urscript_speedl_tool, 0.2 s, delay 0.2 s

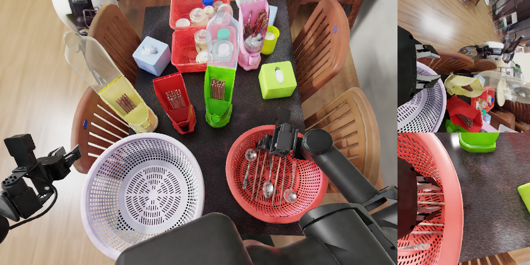R 185 905 234, -13 99 9, 96 15 -25, 47. L -475 636 176, -5 71 71, 100 0 7, 47. Camera 937, -9 94 33, 100 10 0

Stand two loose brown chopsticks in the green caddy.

speedl(in_tool([-0.002, 0.015, 0.013, 0.00, 0.00, 0.00]), a=5) # right
rq_move(181) # right
speedl(in_tool([0.000, 0.000, 0.000, 0.00, 0.00, 0.00]), a=5) # left
rq_move(144) # left
